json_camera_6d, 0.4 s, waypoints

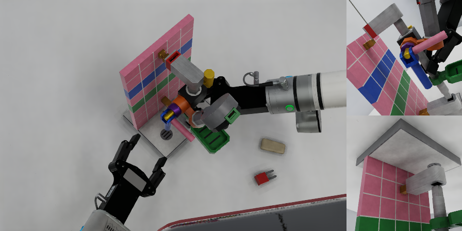R 34 -16 733, -90 10 42, -7 93 -35, 16. L -47 67 730, 40 -71 57, 70 64 31, 58. Camera 831, 0 -36 -93
{"right": {"position": [0.034, -0.016, 0.733], "rotation": [0.428, 0.348, 0.834, -0.067, 0.933, -0.354], "gripper": 0.016}, "left": {"position": [-0.047, 0.067, 0.730], "rotation": [0.590, -0.277, -0.758, 0.701, 0.642, 0.311], "gripper": 0.058}}

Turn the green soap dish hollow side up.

{"right": {"position": [0.034, -0.014, 0.736], "rotation": [0.425, 0.350, 0.835, -0.068, 0.932, -0.357], "gripper": 0.000}, "left": {"position": [-0.047, 0.067, 0.729], "rotation": [0.591, -0.277, -0.758, 0.700, 0.642, 0.311], "gripper": 0.059}}
